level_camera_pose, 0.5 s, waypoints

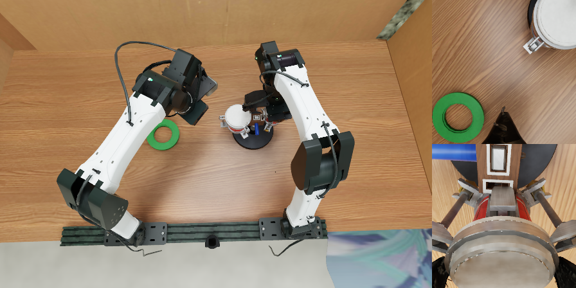R 187 736 364, 23 97 3, -9 -1 100, 73. L -67 674 332, 23 94 26, 74 1 -67, 0. Camera 907, -1 95 32, 100 1 0
R547684341523597503491499600073 L483668333523594526574501433000

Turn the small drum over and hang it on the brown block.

R547682340524597501495500600033 L483668333523594526575500433000
